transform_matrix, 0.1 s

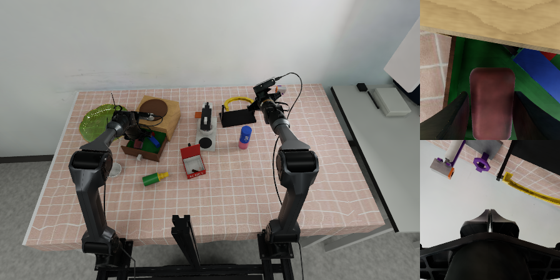R 559 -307 199, 87 -3 -50, -19 90 -39, 0. L 462 248 52, 23 2 -97, -14 -99 -6, 38. Camera -158 -44 950, 55 -3 -83, -6 -100 0
right matrix: -0.461 -0.190 0.867 0.559 -0.428 0.903 -0.030 -0.307 -0.778 -0.385 -0.497 0.199; gripper: 0.000
left matrix: 0.962 -0.144 0.231 0.462 -0.153 -0.988 0.021 0.248 0.225 -0.056 -0.973 0.052; gripper: 0.038

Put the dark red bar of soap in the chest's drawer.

right matrix: -0.463 -0.485 0.742 0.523 -0.659 0.748 0.078 -0.242 -0.593 -0.453 -0.666 0.189
left matrix: 0.965 -0.132 0.225 0.460 -0.141 -0.990 0.024 0.248 0.219 -0.055 -0.974 0.043; gripper: 0.026
